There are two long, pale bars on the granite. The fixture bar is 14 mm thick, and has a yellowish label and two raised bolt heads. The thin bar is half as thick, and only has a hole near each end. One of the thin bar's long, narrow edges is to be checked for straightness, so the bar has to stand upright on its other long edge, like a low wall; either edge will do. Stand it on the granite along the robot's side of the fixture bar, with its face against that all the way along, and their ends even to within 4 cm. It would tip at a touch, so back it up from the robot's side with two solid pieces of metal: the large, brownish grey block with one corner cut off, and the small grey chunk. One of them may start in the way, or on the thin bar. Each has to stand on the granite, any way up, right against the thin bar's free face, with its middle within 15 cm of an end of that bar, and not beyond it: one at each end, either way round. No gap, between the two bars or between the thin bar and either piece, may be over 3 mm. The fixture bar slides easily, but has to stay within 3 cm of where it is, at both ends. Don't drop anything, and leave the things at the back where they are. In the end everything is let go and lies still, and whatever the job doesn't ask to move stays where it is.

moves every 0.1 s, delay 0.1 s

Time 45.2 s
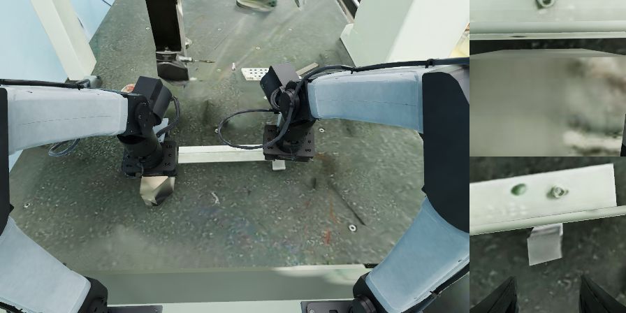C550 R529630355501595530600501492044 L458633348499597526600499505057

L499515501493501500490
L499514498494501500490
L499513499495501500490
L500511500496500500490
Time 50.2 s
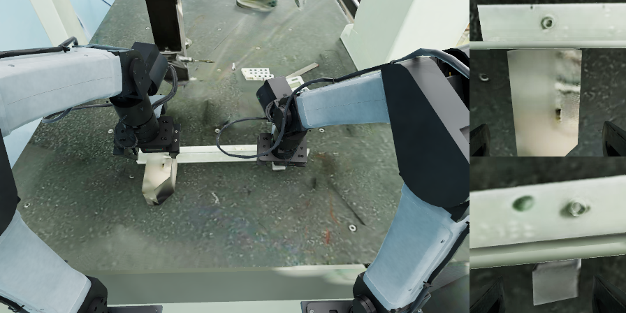C550 R528639360500594533600502495061 L457620350498598520600500505078

R504515496496500499480
R504514495496500499489
R504513495496500499500
R504513495496500499500
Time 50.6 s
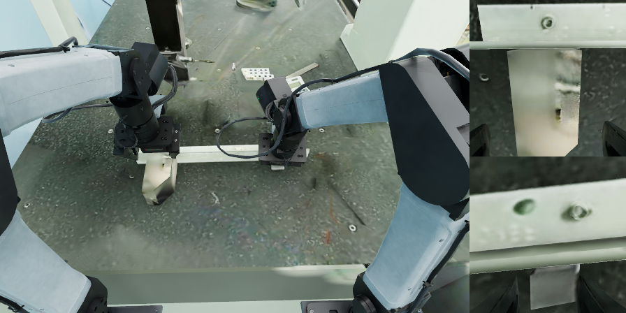C550 R528640360500594533600502495042 L457620350498598520600500505078

R504513495496500499500
R504511496497500499460
R503507497498500500460
R501504498499499500469
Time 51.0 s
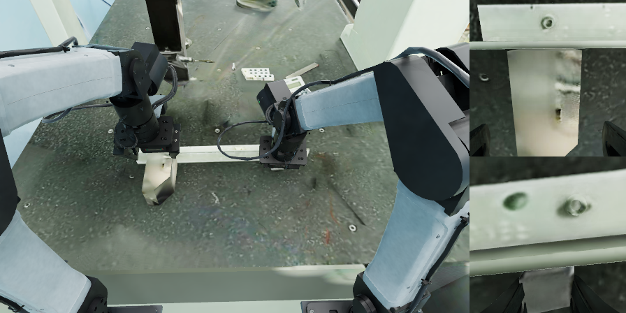C550 R528642360501595531600501495032 L457620350498598520600500505078

R501504498499499500469
R501503498499500500469
R501503498
R501502498
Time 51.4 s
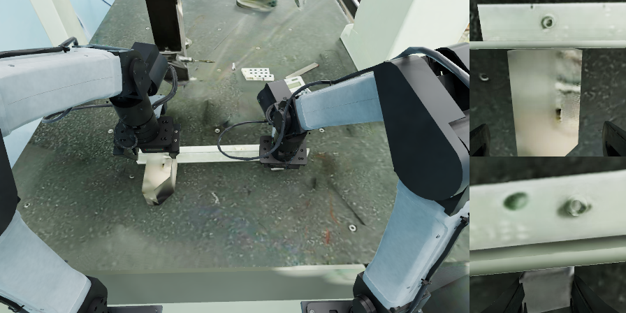C550 R528642360500595531600501496032 L457620350498598520600500506078

R501502499
R501502500
R501502500
R501502500
R501503500
R501503500
R501504500
R501504500
R501504500
R501504500
R501504499499500500514
R501504500499500500513
R501504499499500500512
hold
R499497501
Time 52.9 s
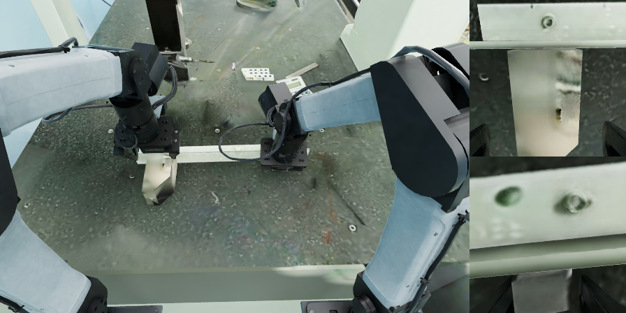C550 R529644359500595530600501496043 L457620350498598520600500506078

R499498501
R499483495
R500469488499500499500
R500458487500500500500
R498448491503501501500
R496457498504501501500
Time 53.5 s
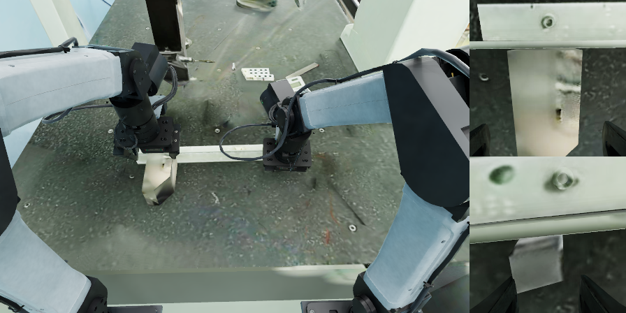C550 R530639356501596527600500496044 L457620350498598520600500506078

R496471500504501501500
R498483499
R499486500
R498486502
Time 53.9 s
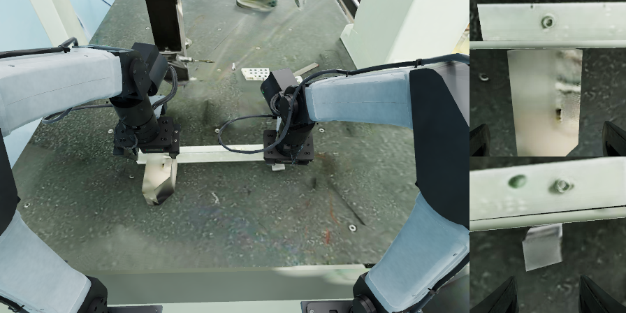C550 R530634355501596528600500496044 L457620350498598520600500506078

R498486503503501500500
R498487503503501500500
R499489505503501500500
R500492504
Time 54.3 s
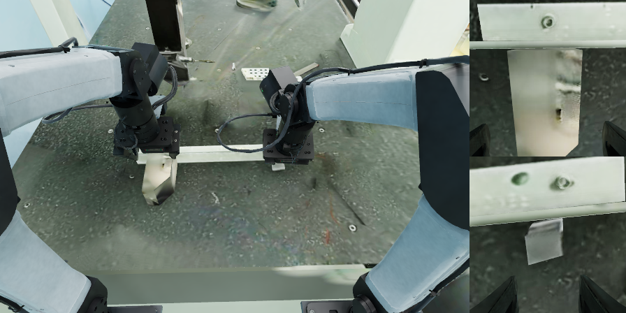C550 R529632355501596528600501496044 L457620350498598520600500506078

R501496503
hold
hold
hold
